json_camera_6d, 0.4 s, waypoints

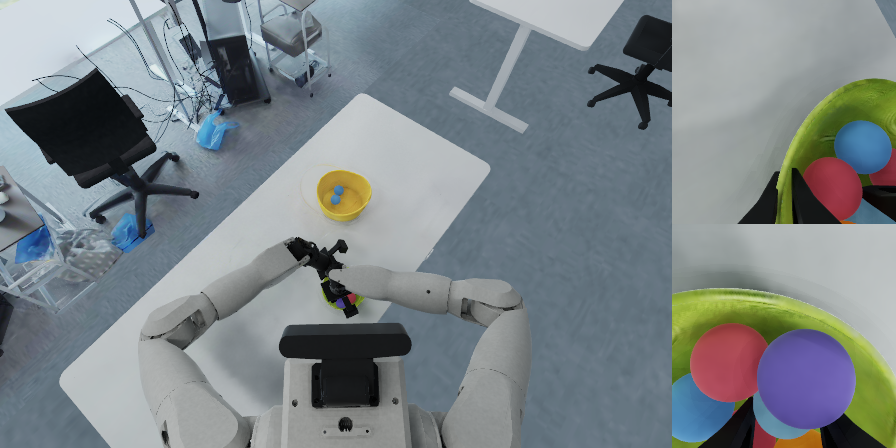R 11 236 1332, 3 39 92, -91 39 -14, 38. L 12 168 1363, 63 41 66, 33 63 -70, 7. Camera 1322, 0 -47 -88
{"right": {"position": [0.011, 0.236, 1.332], "rotation": [0.417, 0.832, -0.367, -0.909, 0.393, -0.142], "gripper": 0.038}, "left": {"position": [0.012, 0.168, 1.363], "rotation": [0.702, -0.663, -0.260, 0.335, 0.629, -0.701], "gripper": 0.007}}

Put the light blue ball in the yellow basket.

{"right": {"position": [0.011, 0.230, 1.317], "rotation": [0.417, 0.832, -0.367, -0.909, 0.393, -0.142], "gripper": 0.034}, "left": {"position": [0.012, 0.170, 1.363], "rotation": [0.704, -0.660, -0.261, 0.332, 0.631, -0.701], "gripper": 0.000}}
